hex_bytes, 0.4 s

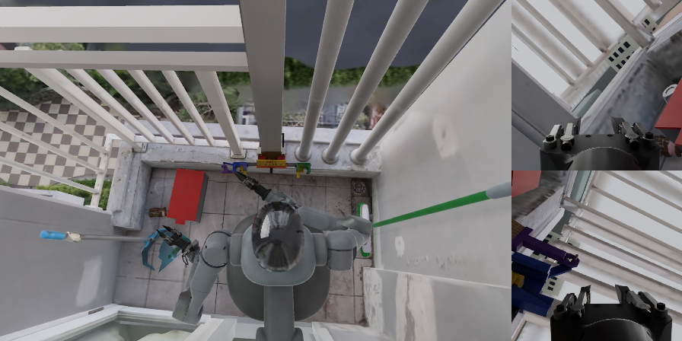R -186 1425 381, -80 -8 59, -19 -91 -38, 36. L -625 1602 124, -83 2 55, 40 72 57, 45. Camera 1834, -6 96 27, 100 7 0

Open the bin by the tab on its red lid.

8365AA7249DC82D99EA637EB8847D16C394C9C98A4
